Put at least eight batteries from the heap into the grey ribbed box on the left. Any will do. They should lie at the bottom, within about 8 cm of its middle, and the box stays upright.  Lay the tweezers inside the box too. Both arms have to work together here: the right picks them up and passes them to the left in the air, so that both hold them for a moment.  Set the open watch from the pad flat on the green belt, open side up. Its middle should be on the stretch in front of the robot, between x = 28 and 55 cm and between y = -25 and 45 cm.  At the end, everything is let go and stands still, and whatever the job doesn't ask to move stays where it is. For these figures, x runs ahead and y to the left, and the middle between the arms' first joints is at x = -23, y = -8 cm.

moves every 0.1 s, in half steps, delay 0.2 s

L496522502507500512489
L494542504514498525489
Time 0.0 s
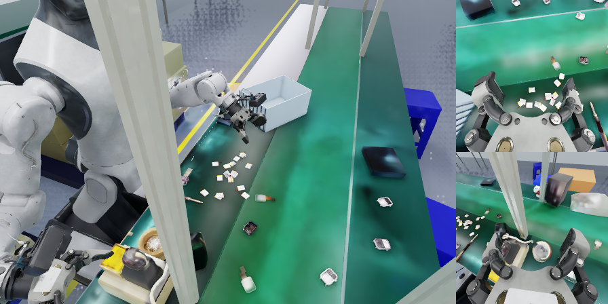C542 R446628297596527502501503400121e356649358 L531655442568558456447498415121e423650499

L494550504518498531481
L496550502520498531487
L494552504520498533480
L494552502520498533486e566492499
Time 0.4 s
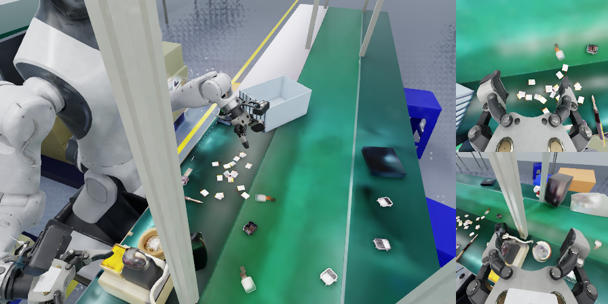C542 R446628297596527502501503400121e356649358 L529665444555576466449498414101e431650499

L496552504520498533480e626446612
L496552506520500533486
L500558528530502530480
L497554516526500530486e613416544
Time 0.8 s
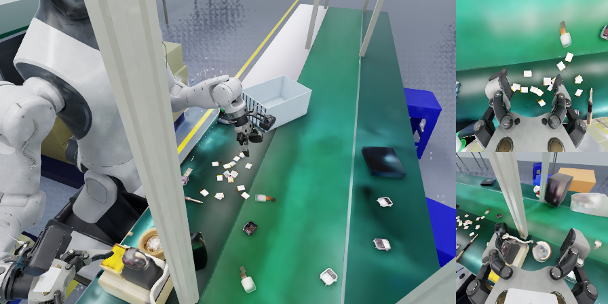C542 R446628297596527502501503400121e356649358 L526676444534591476451496413077e448643506

L503532510517500519492e574442521
L507524510513500513486
L498528504511500517487
L496530506511498517492e543466491
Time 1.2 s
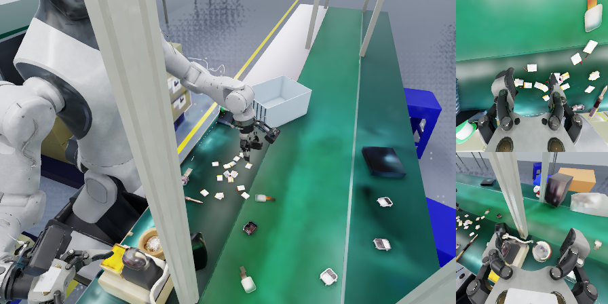C542 R446628297596527502501503400121e356649358 L526684446518598488452499412060e467630515

L500520506511498513500
L502516506509500509491
L500516502507500510491
L498516502505500510493
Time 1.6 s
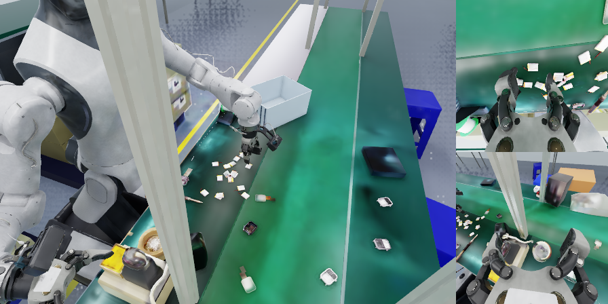C542 R446628297596527502501503400121e356649358 L525689447507600495453499412050e473626513

L500514502505500508500
L498514502507500508500e524476492
L498512500505500508500e526474494
L506504506
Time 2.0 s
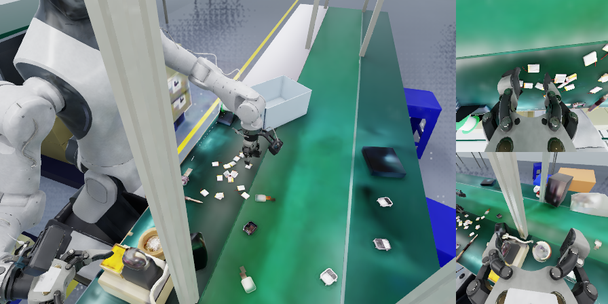C542 R446628297596527502501503400121e356649358 L524692447501600498453499412043e476624511

L504500504
hold
hold
hold
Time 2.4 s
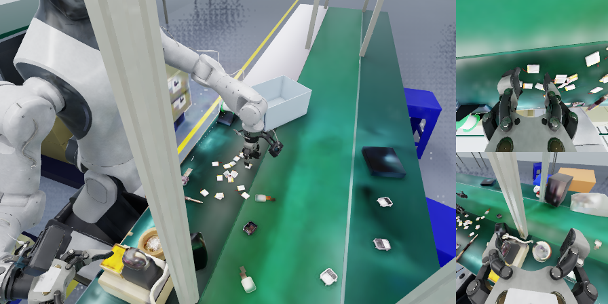C542 R446628297596527502501503400121e356649358 L524693447499600500453499412043e478621511

L500506500
L500512500
L498516502
L494518500502498500500e512482503
L494520500e514478505
L500516506
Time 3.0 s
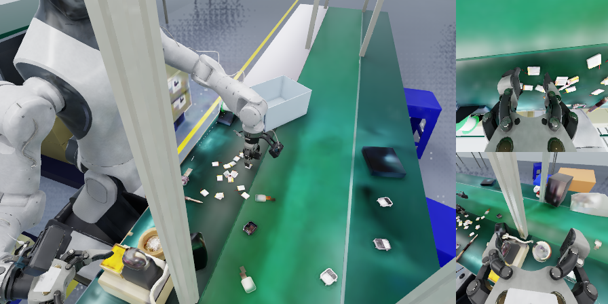C542 R446628297596527502501503400121e356649358 L524695447499600499454499411043e478621510

L500512504
L498512502
L496514500e510486499
L496514500e512482501
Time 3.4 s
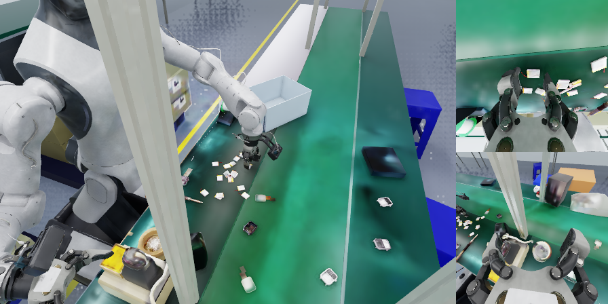C542 R446628297596527502501503400121e356649358 L524698447500600500454500411043e480619511

L504510506
L504510504
L498512500
L500500500
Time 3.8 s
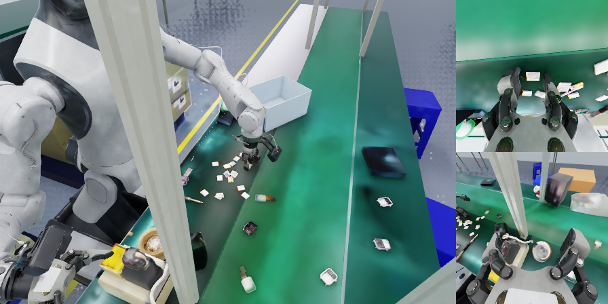C542 R446628297596527502501503400121e356649358 L524700447500600500454500411043e481617511

L500500500
L498500500
hold
L496500500500500500471
L494500500500500502471
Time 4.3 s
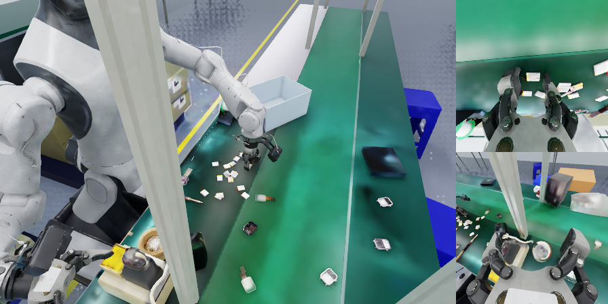C542 R446628297596527502501503400121e356649358 L524700447500600500454500411043e481617511

L496500502500500502466
L496500502500500502476
L498500502500500500476
L498500500500500500476
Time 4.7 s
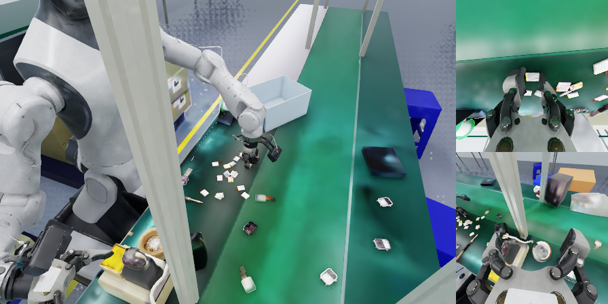C542 R446628297596527502501503400121e356649358 L523700447500600500454500411025e481617511

hold
L502484506
L505466514
L511456517e514460523
L511458513e515458521
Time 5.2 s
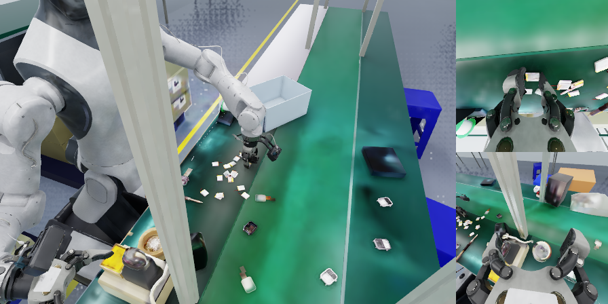C542 R446628297596527502501503400121e356649358 L523698448499600500454500411025e482616512

L509476509
L504490502
hold
hold
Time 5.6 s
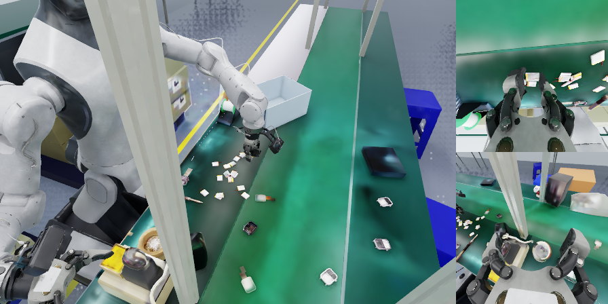C542 R446628297596527502501503400121e356649358 L524692451499600500454500411025e483610516

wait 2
L512474529500494500490
L524450556500488500490
L541432577500484498490
L544426579498484498490
L544426583498484496490e490442553
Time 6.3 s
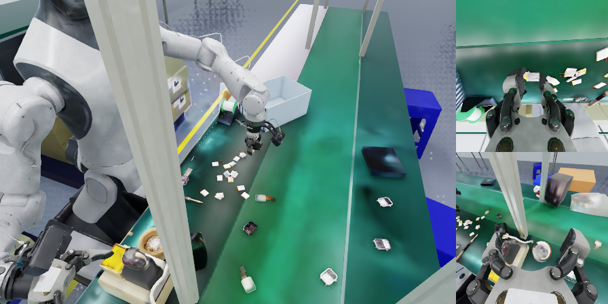C542 R446628297596527502501503400121e356649358 L527686458499600500459500409025e483607520

L546426585500482496490e489440549
L542434583502484496490
L539442577500484498490
L535452568500486498490
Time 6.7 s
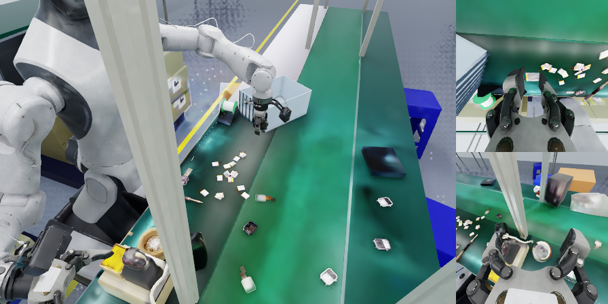C542 R446628297596527502501503400121e356649358 L536670476500600500471500404025e480596530

L532456560500488498490
L528460554500488498490e493466517
L530460556498488498490e495464514
L530462560500488498490
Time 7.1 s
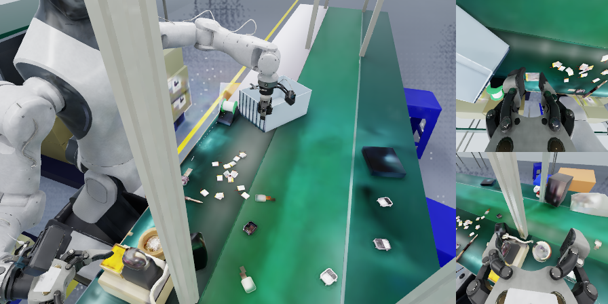C542 R446628297596527502501503400121e356649358 L540663487500600500478500402025e478592534

L528466560502488500490
L528468558500488500490
L530468560500486498490
L530468562500486498490
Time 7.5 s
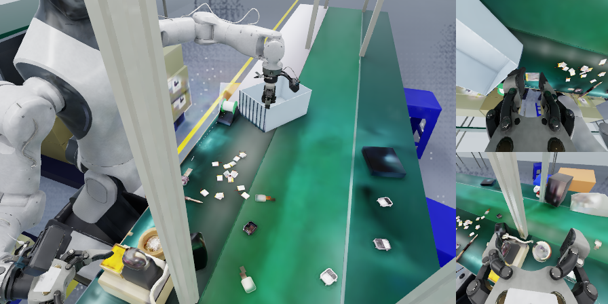C542 R446628297596527502501503400121e356649358 L546656498500600500486500401025e477587537

L530470562500488498490e500476502
L531474564500486498490
L531478566500486498490
L531484564500486500490
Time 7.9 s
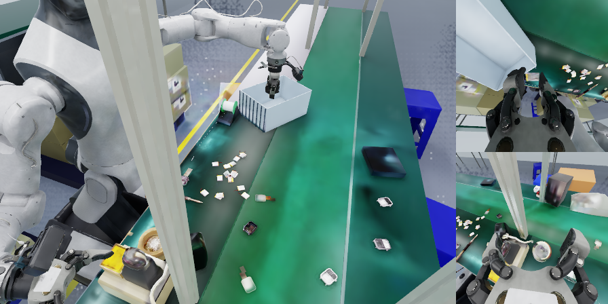C542 R446628297596527502501503400121e356649358 L552650511501600499496499400025e477583537

L531486564502486500490
L531492564502486498490
L529500564500484498490
L528514562500484496490
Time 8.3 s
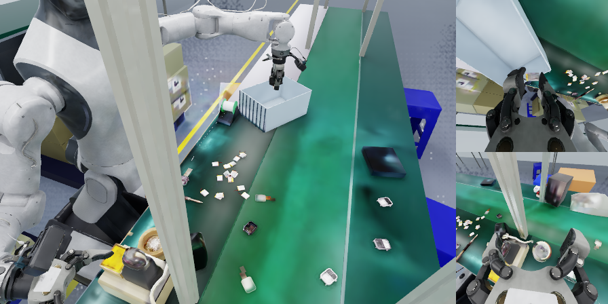C542 R446628297596527502501503400121e356649358 L558647524502600500505500400025e479581535

L528524560502484494490
L524540554501484492490
L519548549501486492490
L515558541503488492490
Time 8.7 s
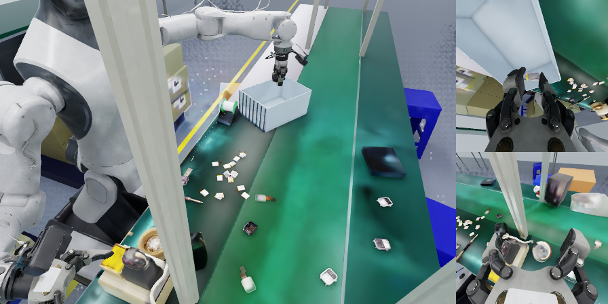C542 R446628297596527502501503400121e356649358 L564651536506600501516500401025e481582532

L512562533503488490490
L508568526503488490490
L506570524503488490490
L503572518503490490490
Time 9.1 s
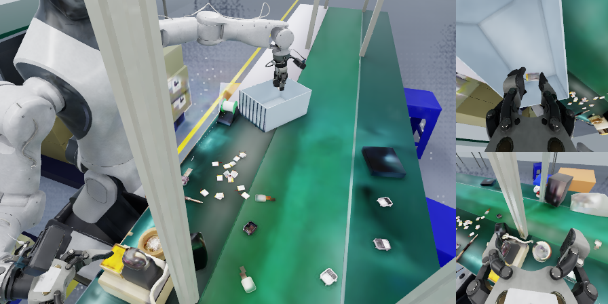C542 R446628297596527502501503400121e356649358 L567661542513599503523500403025e481586532

L501572514503492490490
L499572508503492490490
L497572508503492490490
L496546504502496496490
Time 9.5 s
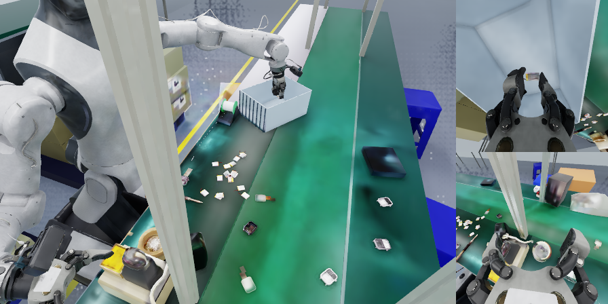C542 R446628297596527502501503400121e356649358 L569676545522597507531500405025e480592533

L496540502502498496490
L502540500501496492490
L494546502504496494490
L496530498
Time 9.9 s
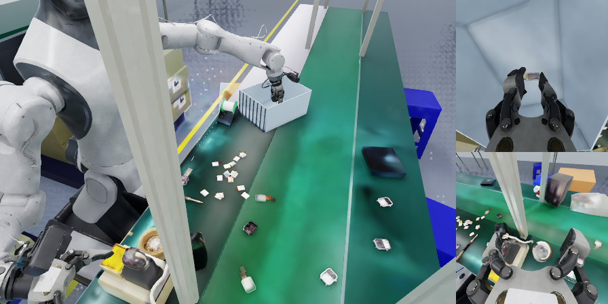C542 R446628297596527502501503400121e356649358 L569685546527596509534500406025e478596533

L498524496
L502522498500498496490
L500522500
L496520502
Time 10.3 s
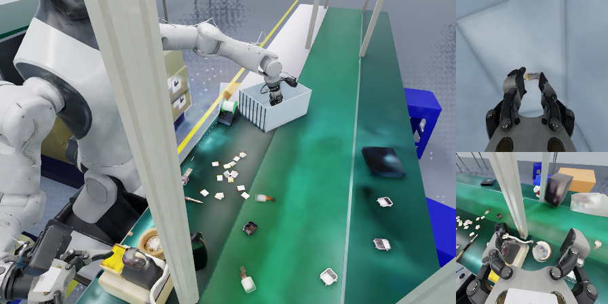C542 R446628297596527502501503400121e356649358 L568690546529595511535500406025e478598533

L500516500502498498490
L500516502
L498518498500500496490
L500514498
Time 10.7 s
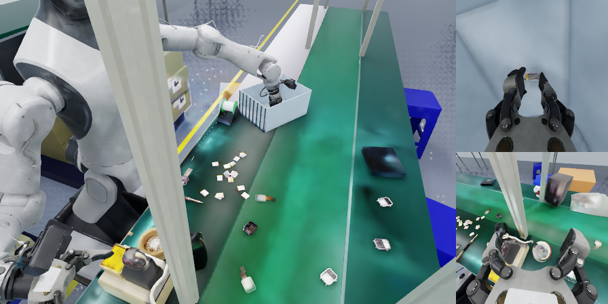C542 R446628297596527502501503400121e356649358 L568694546530595512536500407025e478600532

L498508500500500500514
L500502500500498500512
L500500500500500500510
hold
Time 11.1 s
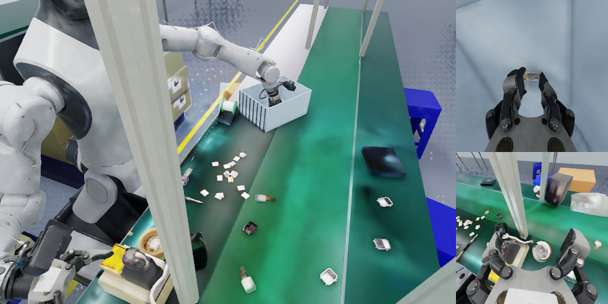C542 R446628297596527502501503400121e356649358 L568696546531594512536500407034e478601532

hold
hold
hold
hold
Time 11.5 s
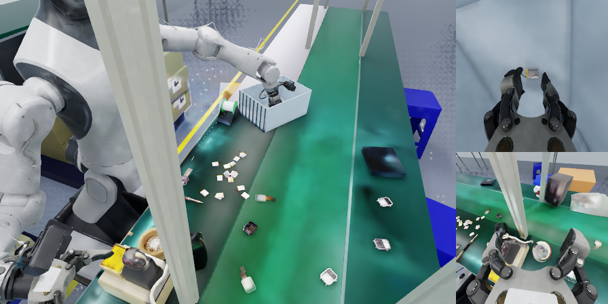C542 R446628297596527502501503400121e356649358 L568695546531594512536500407035e478599532

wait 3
L500460500499510508500
L500420500497520516500
L506390500497526516500
L502390494499530516500
L497398488499532514500
L495406480499532514500
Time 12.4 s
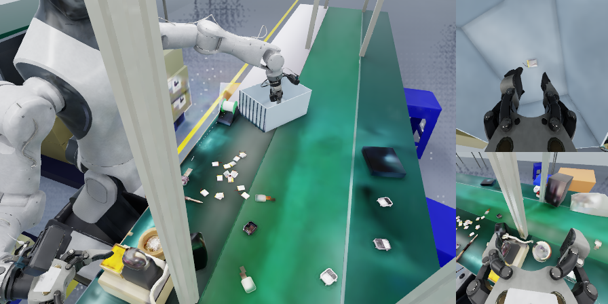C542 R446628297596527502501503400121e356649358 L566678545519598505518502402035e479593533

L490420475499534512500
L490428471499536510500
L484440467501536510500
L481446461501536510500
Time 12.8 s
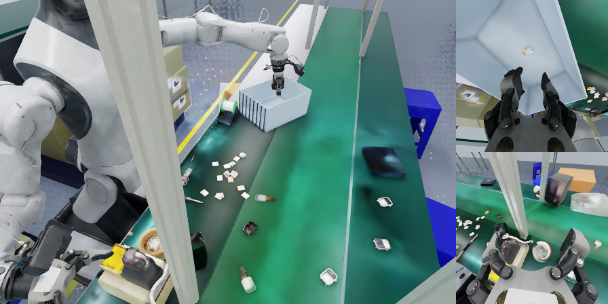C542 R446628297596527502501503400121e356649358 L563662540510600501492501400035e480586534

L477456457501538508500
L475464456500538506500
L471474454500538504500
L470478450500538502500
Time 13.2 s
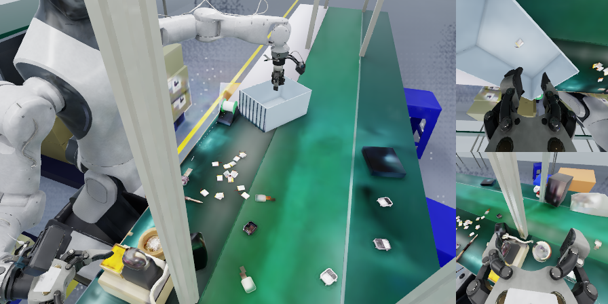C542 R446628297596527502501503400121e356649358 L558653532503600499466501406035e478583536

L468484450500538502500
L468490450500536502500
L470496450500534500500
L470498450500534500500
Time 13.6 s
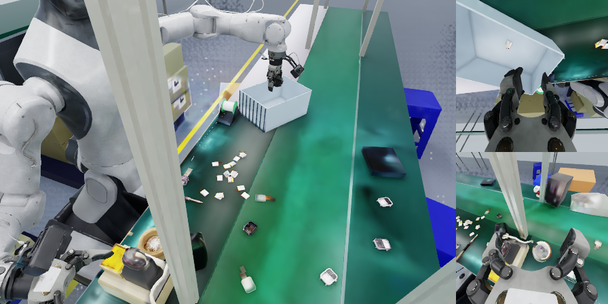C542 R446628297596527502501503400121e356649358 L552651523501600499442500418035e475581539

L466504448500536500500
L464510446500538500500
L462518445500540502500e494488506
L462522445502540502500e496488502
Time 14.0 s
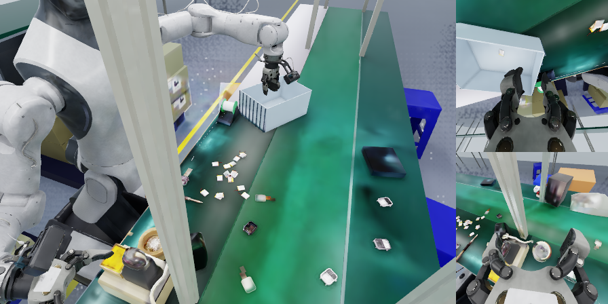C542 R446628297596527502501503400121e356649358 L546651512501600499423500436035e473581542

L462522446502538500500
L464526444500538500500
L462532446500538502500
L462536446500538502500
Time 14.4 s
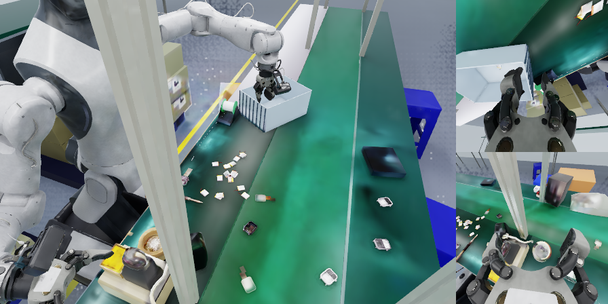C542 R446628297596527502501503400121e356649358 L540655503501600499410500457035e472580542

L462538446500538502500
L462540448500538502500
L462542448500536502500
L462542450502536500500
